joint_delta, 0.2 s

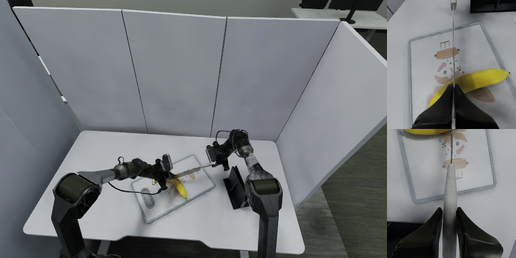R joints 12 127 -106 22 71 -111, 440 -136 108, 0 37 -93, 90 40 16, 18. L joints -22 107 -59 -68 26 105, 364 55 83, 31 -57 -76, -92 -38 -9, 1. Camera -96 -65 929, 67 4 -74, 8 -100 2

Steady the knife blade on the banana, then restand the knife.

R501500499496502500482 L500500501498500501514
